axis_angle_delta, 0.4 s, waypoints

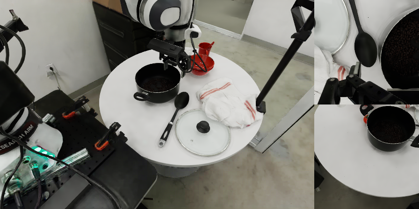R 552 -121 200, 2 -1 -100, 3 100 -1, 89. Camera 63 -427 652, 49 42 -76, 62 -79 -4

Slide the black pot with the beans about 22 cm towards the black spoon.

position: -2.5 0.6 1.6; rotation: 0.41 0.91 0.01 1.4
